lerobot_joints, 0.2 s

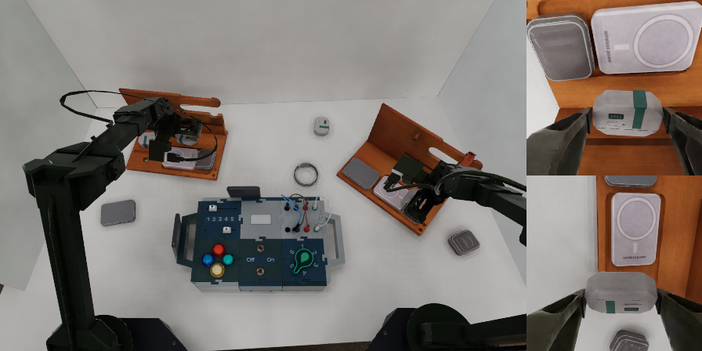R joints -9 0 47 0 28 -58, 303 -365 109, 21 -5 -98, 72 -67 19, 60. L joints -4 40 -7 -9 40 -168, 545 219 78, 28 -10 -96, 23 97 -3, 61. Camera -3 -1 871, 46 0 -89, -3 -100 -2
{"right_j1.pos": -9.4, "right_j2.pos": -0.3, "right_j3.pos": 47.1, "right_j4.pos": -0.5, "right_j5.pos": 28.5, "right_j6.pos": -58.1, "right_grip.pos": 89, "left_j1.pos": -3.9, "left_j2.pos": 40.2, "left_j3.pos": -7.1, "left_j4.pos": -9.2, "left_j5.pos": 39.6, "left_j6.pos": -168.2, "left_grip.pos": 89}

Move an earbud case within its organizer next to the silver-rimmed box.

{"right_j1.pos": -8.2, "right_j2.pos": 2.4, "right_j3.pos": 43.7, "right_j4.pos": -5.2, "right_j5.pos": 27.6, "right_j6.pos": -63.9, "right_grip.pos": 71, "left_j1.pos": -5.4, "left_j2.pos": 42.3, "left_j3.pos": -9.9, "left_j4.pos": -8.2, "left_j5.pos": 40.7, "left_j6.pos": -170.9, "left_grip.pos": 71}
